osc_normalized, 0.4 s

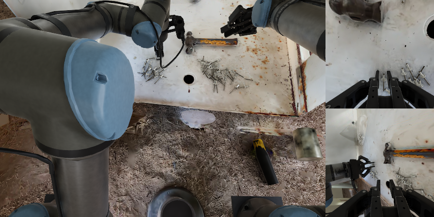R 627 -223 152, 0 74 -67, 0 -67 -74, 25. L 622 24 19, 0 1 -100, -99 -17 0, 22. Camera 76 -5 750, 38 1 -92, 1 -100 -1

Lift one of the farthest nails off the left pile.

[0.000, 0.000, 0.000, 0.000, 0.000, 0.000, 0.44, 0.004, 0.002, -0.016, 0.000, 0.000, 0.000, 0.51]
